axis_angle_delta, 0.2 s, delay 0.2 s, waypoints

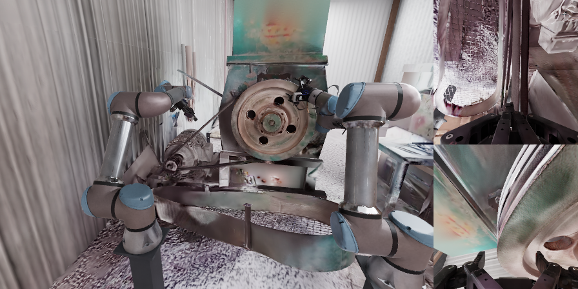R 698 -153 1078, 76 61 23, -3 39 -92, 87. L 753 437 848, 6 -68 -74, 100 1 7, 0. Camera -612 29 1160, 93 18 -33, 19 -98 0

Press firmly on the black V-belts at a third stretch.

right position: 0.9 0.0 0.1; rotation: -0.82 -0.02 0.57 0.3; gripper: 4.8
left position: 0.0 0.0 0.1; rotation: 0.81 -0.54 0.22 0.2; gripper: 0.0
